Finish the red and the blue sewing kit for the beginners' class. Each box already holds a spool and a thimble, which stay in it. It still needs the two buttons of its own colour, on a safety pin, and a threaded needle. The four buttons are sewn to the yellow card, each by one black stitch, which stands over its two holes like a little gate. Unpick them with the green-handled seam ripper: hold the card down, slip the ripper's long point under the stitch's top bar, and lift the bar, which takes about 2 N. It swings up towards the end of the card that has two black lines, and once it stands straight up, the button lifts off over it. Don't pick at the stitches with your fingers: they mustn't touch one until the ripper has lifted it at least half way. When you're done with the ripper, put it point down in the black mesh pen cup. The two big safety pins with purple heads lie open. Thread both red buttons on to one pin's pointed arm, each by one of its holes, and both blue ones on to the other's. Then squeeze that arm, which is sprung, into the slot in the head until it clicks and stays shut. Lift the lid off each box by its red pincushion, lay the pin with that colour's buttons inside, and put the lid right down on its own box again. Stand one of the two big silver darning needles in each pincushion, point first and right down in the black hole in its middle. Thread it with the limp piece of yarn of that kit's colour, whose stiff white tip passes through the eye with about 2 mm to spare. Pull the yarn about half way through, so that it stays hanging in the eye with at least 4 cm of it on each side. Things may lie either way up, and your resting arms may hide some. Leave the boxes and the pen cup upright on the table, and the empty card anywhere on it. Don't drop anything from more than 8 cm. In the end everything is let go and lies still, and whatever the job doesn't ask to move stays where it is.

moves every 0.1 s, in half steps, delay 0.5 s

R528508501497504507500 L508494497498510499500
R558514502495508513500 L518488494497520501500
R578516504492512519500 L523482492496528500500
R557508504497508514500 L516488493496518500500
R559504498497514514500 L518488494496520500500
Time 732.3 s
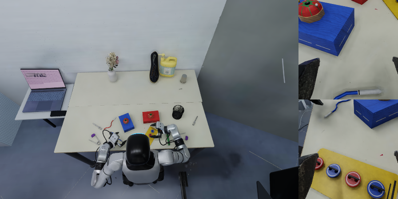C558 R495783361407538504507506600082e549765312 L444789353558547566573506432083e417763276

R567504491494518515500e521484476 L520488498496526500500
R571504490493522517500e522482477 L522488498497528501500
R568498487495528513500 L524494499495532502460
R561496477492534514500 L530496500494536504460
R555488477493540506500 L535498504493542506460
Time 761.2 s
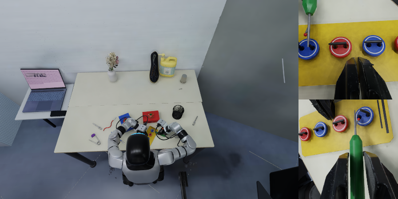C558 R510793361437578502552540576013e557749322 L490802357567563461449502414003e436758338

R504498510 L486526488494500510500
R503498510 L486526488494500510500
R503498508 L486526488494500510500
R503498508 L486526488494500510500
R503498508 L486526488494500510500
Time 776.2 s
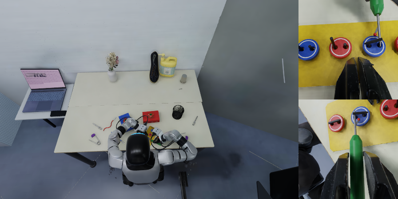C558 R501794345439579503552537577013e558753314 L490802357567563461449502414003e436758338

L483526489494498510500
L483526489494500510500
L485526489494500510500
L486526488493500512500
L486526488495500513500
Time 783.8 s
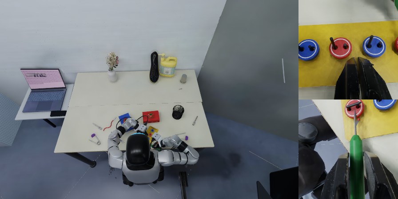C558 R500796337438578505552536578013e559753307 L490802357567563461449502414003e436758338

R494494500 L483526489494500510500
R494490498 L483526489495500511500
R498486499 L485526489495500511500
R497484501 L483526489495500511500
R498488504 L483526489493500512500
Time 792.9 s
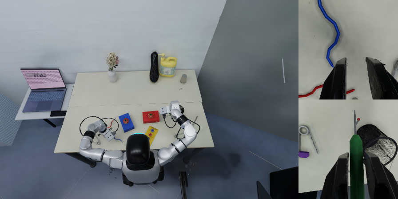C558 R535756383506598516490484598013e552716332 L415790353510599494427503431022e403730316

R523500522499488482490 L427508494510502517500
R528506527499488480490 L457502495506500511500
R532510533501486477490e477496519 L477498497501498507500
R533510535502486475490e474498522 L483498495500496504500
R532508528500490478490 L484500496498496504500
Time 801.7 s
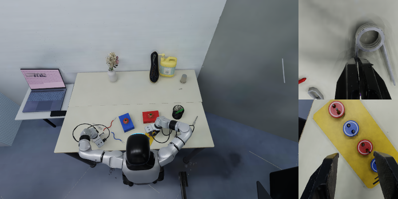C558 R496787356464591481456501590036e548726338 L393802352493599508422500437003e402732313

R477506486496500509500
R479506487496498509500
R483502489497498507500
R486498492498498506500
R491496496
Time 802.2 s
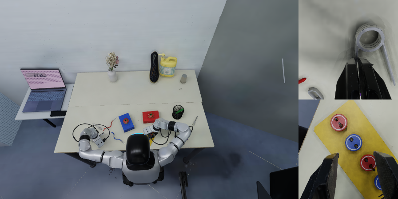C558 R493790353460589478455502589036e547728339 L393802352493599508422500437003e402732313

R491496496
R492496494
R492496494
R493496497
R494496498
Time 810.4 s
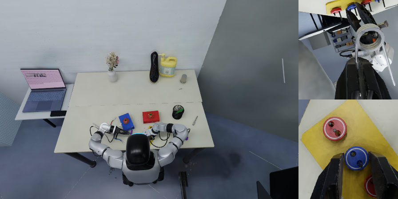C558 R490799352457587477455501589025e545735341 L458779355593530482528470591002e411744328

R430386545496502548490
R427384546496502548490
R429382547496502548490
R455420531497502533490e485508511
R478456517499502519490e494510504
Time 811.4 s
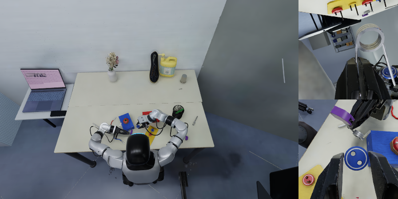C558 R473764362426562474458487590025e542729343 L458779355593530482528470591002e411744328

hold
hold
hold
R487496501497498501490
R478494502
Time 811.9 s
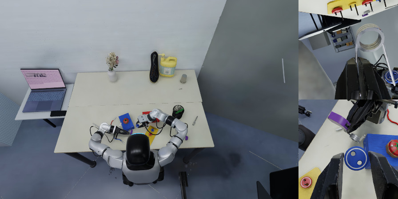C558 R472762363425561475459486590025e542729343 L458779355593530482528470591002e411744328

R476492505497500501490
R480492507497500501490
R482494506
R490494504
R490500503
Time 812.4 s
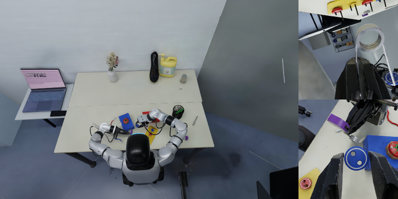C558 R471762363425561474458486590025e542729343 L458779355594530482528470591002e411744328

R488504504497500501490
R486508503
R492506503
R498504504
R501504503
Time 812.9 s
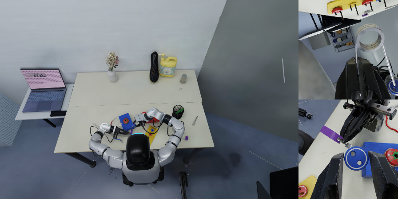C558 R467761363425560473457487589025e538729345 L458779355594530482528470591002e411744328

hold
hold
hold
R500504500
hold
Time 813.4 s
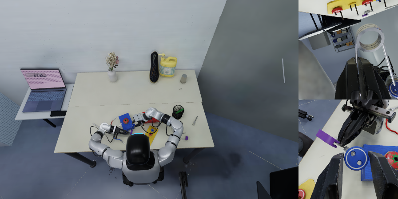C558 R465761364425560472457488589025e536730346 L458779355594530482528470591002e411744328

hold
hold
hold
R502502501
R502506501
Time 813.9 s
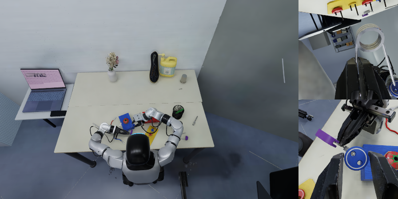C558 R465761364425560472457488589025e536730346 L458779355594530482528470591002e411744328

R499508502
R497508501
R497508501
R497510501
R495512502
R493512501
R496508500
hold
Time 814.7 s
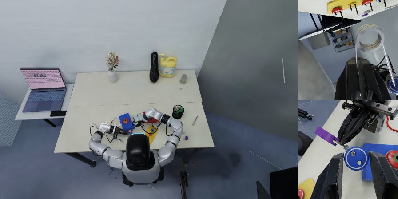C558 R464763364425560471457488589025e536731346 L458779355594530482528470591002e411744328

hold
hold
hold
R495510502
R490520503
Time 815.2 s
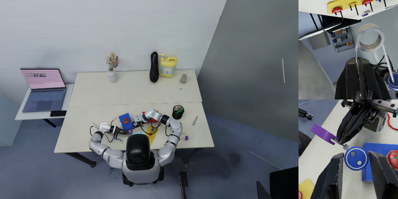C558 R464765364425560472457488589025e535733347 L458779355594530482528470591002e411744328

R487526501
R486528503
R502498501500500500514
R517466501500500500513
R516464498500500500510
R502476494
R523470503
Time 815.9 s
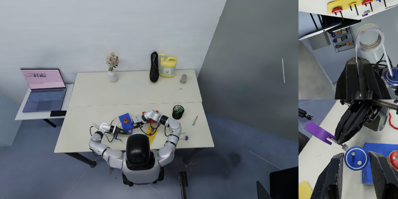C558 R462769364425560471457488589025e534734347 L458779355594530482528470591002e411744328

R552452515
R569472517500500494500
R569504511503498488500
R547516506503498488500
R544538503502498484500
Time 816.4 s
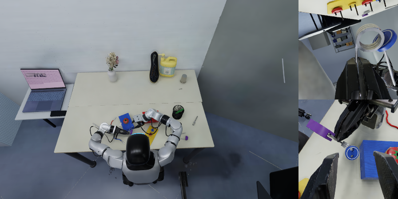C558 R465766365425560473458488590036e536732346 L458779355594530482528470591002e411744328

R545552501502498479500
R553564502504500476500
R555566503504500474500
R557568504504500474500
R555564503504500476500
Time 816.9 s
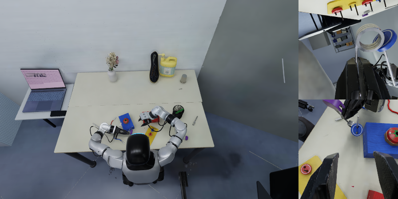C558 R477764367429565473457490590036e541730343 L458779355594530482528470591002e411744328

R540544503503500482500
R532536502502500486500
R530532501502500486500
R528532501501500487500
R523528501500500489500e502514496
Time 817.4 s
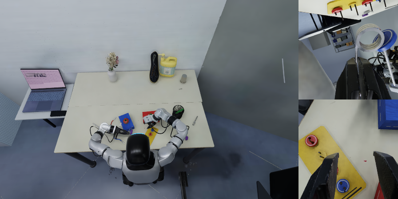C558 R488778367442577475455495589036e543732342 L458779355594530482528470591002e411744328

R521524502501500492500
R514516503501500492500
R513510505503500493500
R512512503500500494500
R514514502500500494500
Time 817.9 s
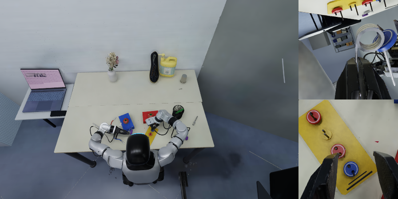C558 R494785367450583475454499589036e544733342 L458779355594530482528470591002e411744328

R515516500500500494500
R510510497
R504506500
R504504500
R503504499
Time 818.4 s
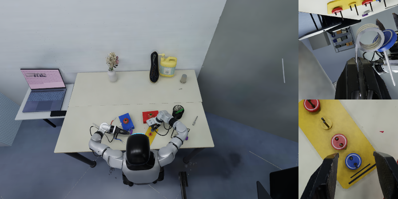C558 R497789368454586476454500589036e544735341 L458779355594530482528470591002e411744328

R503502499
hold
hold
hold
R501516503
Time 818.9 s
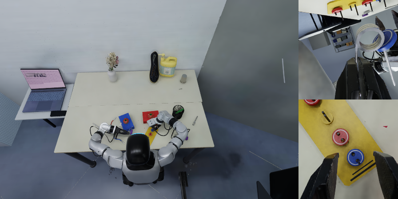C558 R498790368456587476453501588036e544736341 L458779355594530482528470591002e411744328

R503530503
R502534505
R503526508
R502520505
R503518503
R502518501
R501518503
R500518500
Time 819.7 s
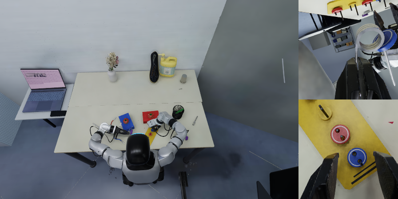C558 R499795368457587476454502589036e543738342 L458779355594530482528470591002e411744328

R500514500
R502508501
hold
hold
hold
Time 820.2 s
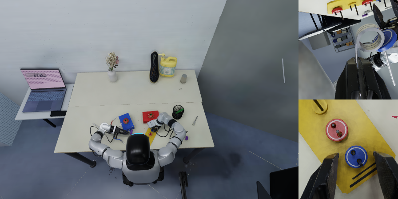C558 R499799369457587476454501589036e541741342 L458779355594530482528470591002e411744328

hold
R499500497498502499464
R497500497500502500464
R499500497500502500476
R499500497500500500476
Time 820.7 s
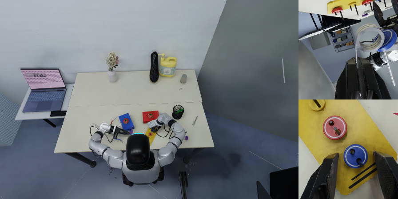C558 R499800369457587476454501589036e541742342 L458779355594530482528470591002e411744328

R499500497498500499476
hold
R500484500
R500470500
R498456499
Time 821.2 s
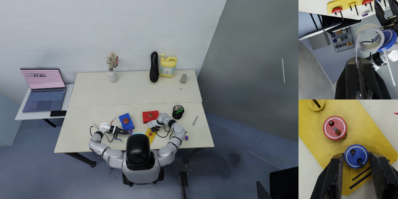C558 R499801369457587477454501589025e541741342 L458779355594530482528470591002e411744328

R496452500
R474434496499500513490
R451416493497500523490
R430406486497500533490
R417404486496500537490
R414404484497500540490
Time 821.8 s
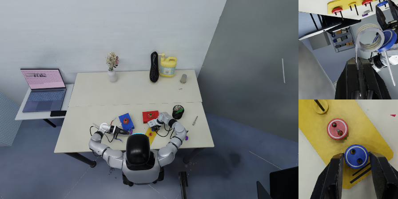C558 R500796369457587476455502589025e542738342 L458779355594530482528470591002e411744328

R411404485497500540490
R411404485496500542490
R411402485496500542490
R441430491499500528490
R471460497500500515490
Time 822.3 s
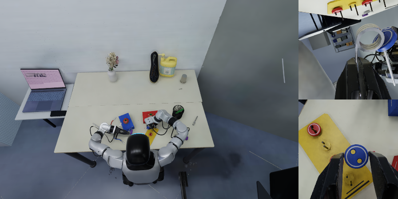C558 R489780366443578474455497589025e544733342 L458779355594530482528470591002e411744328

R490482503501500507490
R494486504
R494488504
R495488502
R497490501
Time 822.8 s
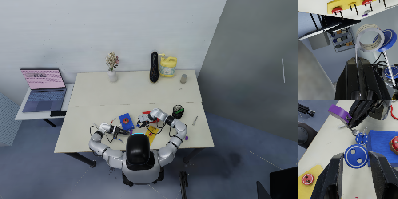C558 R473764363426561472457489590025e542732343 L458779355594530482528470591002e411744328

R497494501
hold
hold
hold
R488496502
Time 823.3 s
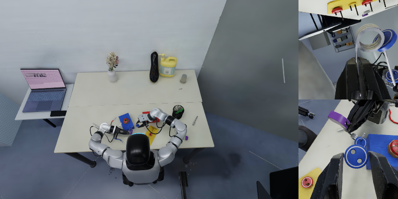C558 R472762363425560472457488590025e542732343 L458779355594530482528470591002e411744328

R480494502
R476494505
R481496505
R482496506499502497490
R490498504
R491504505
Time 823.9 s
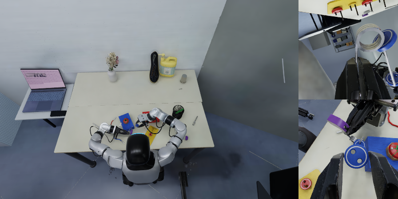C558 R472762363424559472457487589025e541731343 L458779355594530482528470591002e411744328

R492510503
R488512502
R493512501
R499510502
R503508503
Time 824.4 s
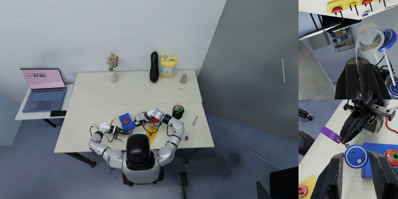C558 R467760364425559471456488589025e538731346 L458779355594530482528470591002e411744328

R503508503
R504508502
R502508501
R502506501
R502504501
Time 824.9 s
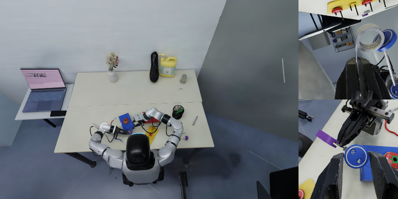C558 R465761364424559472457487589025e536731346 L458779355594530482528470591002e411744328

hold
hold
hold
R502504501
R502506501
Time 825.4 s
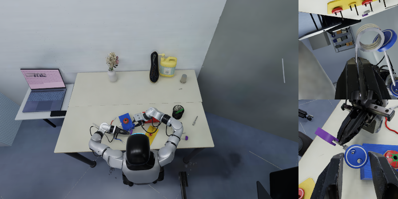C558 R465761364425560472457488589025e536731346 L458779355594530482528470591002e411744328

R500506500
R496506500
R494508500
R494508500
R494510500
R494510500
R494506500
hold
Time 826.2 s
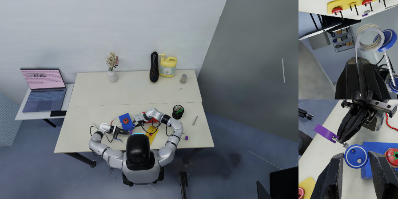C558 R465763364425560472457488590025e536732346 L458779355594530482528470591002e411744328

hold
hold
hold
R494508498
R492518499
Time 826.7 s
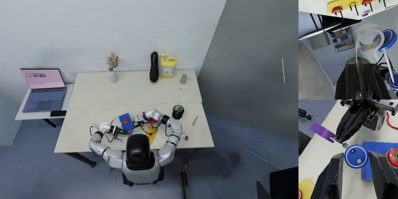C558 R464765364425560472457488590025e535734346 L458779355594530482528470591002e411744328

R489524500
R489524500
R502498501500500500514
R514472502500500500513
R514470502498500499510
R502478494
R524468504
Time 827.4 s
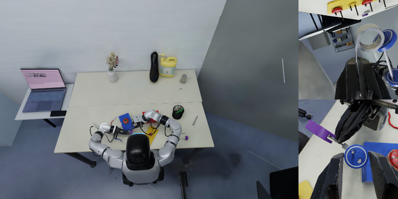C558 R462768364425560472457488589025e534735347 L458779355594530482528470591002e411744328

R555448514
R558462506503508510500
R544486492504518517500
R521512470505526524500
R504520463508530527500
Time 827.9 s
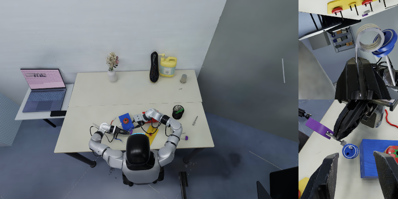C558 R465766365425561473458489590036e536734346 L458779355594530482528470591002e411744328

R489520459509530530500
R481514462511528531500
R474510468513528531534
R471510471514530529534
R465508475514530529521
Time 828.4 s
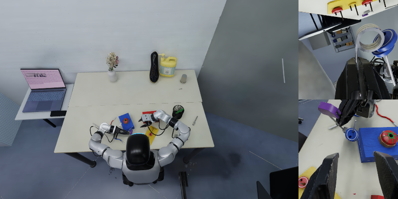C558 R476764365418555485473485595036e547733339 L458779355594530482528470591002e411744328

R462506478514530529500
R455502484513524527500e486562488
R457502489512520522500e480558492
R467500495509516515500
R477498499508508507500
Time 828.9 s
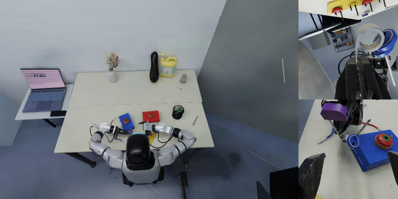C558 R474769360408538509499476597067e554740330 L458779355594530482528470591002e411744328

R481508499
R481508499
R483508499
R484508498
R484508498
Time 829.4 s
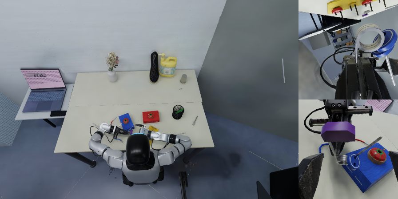C558 R465770358406518531524469592070e551752328 L458779355594530482528470591002e411744328

R484506498
R490504494
R495504491
R497504492
R497502490
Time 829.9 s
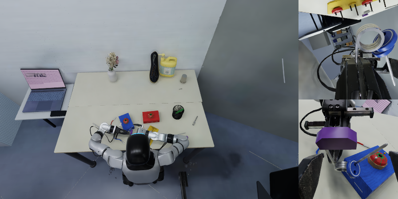C558 R461771359407517532525468591070e548754330 L458779355594530482528470591002e411744328

R497502490
R497502490
R497500492
R499500493
R500500496
hold
